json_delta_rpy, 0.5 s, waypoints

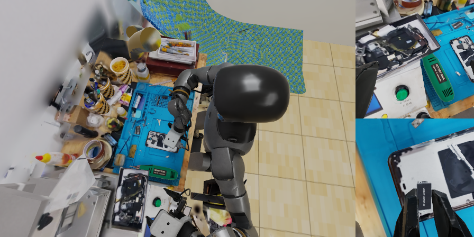R 162 54 32, 12 38 -92, 94 -33 -1, 12. L 165 278 258, 74 -31 -59, -37 -93 3, 82. Camera 127 175 776, 5 -29 -96, -98 -18 0

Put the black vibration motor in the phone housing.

{"right": {"position": {"x": 4.5, "y": 2.9, "z": -13.8}, "rotation": {"roll": -0.2, "pitch": -0.5, "yaw": 0.7}, "grip": 0.00}, "left": {"position": {"x": 0.1, "y": 0.1, "z": 0.1}, "rotation": {"roll": 0.1, "pitch": 0.0, "yaw": 0.0}}}
